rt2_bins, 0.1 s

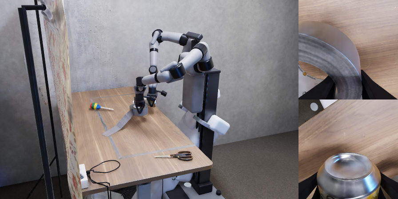R 241 -149 84, 1 0 -100, 51 86 1, 63. L 380 -32 92, 0 -3 -100, 17 98 -3, 33. Camera 919 1635 818, -32 -88 -34, -94 34 0

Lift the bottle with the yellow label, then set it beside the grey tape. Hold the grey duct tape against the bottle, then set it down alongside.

0 128 128 128 128 128 128 190 125 124 128 128 128 128 255
